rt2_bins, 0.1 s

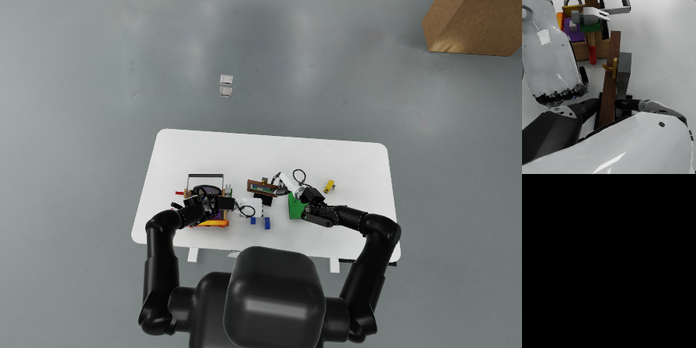R 465 -35 161, 2 77 -64, 100 -6 -4, 14, tips -19 119 199, -20 161 220, -32 110 174, -53 115 167, -72 125 156. L 362 36 46, -17 -4 -98, 7 -100 3, 21, tips 30 115 189, 33 173 200, 39 126 148, 60 131 142, 82 134 135. Camera 37 5 1247, 41 0 -91, 4 -100 1

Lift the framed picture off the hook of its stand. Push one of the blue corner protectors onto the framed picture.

0 127 128 127 128 128 128 255 128 128 128 128 128 128 128 128 128 128 128 128 128 128 128 128 128 127 128 128 128 255 128 128 128 128 128 128 128 128 128 128 128 128 128 128 128
